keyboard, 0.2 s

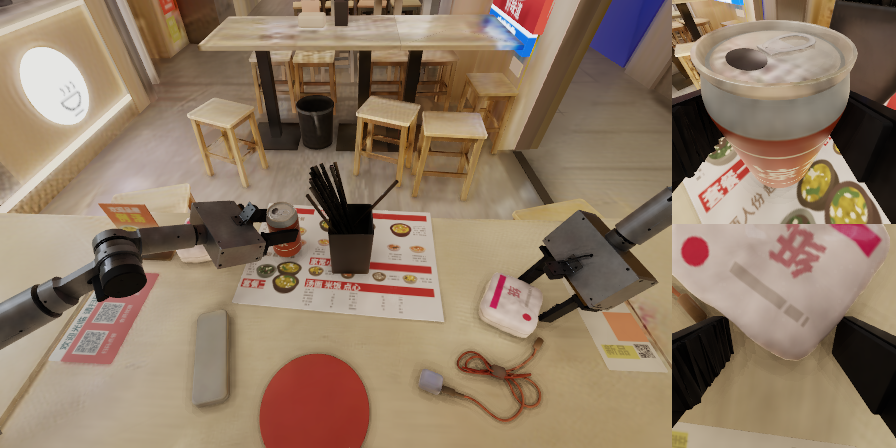R 374 545 323, -36 93 -3, -8 0 100, 72. L -126 486 466, 73 43 54, 59 0 -81, 66. Base. Camera 579, -2 72 69, 100 2 0

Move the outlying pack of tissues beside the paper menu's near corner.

R> a11 s2 j1 L> f4 x8
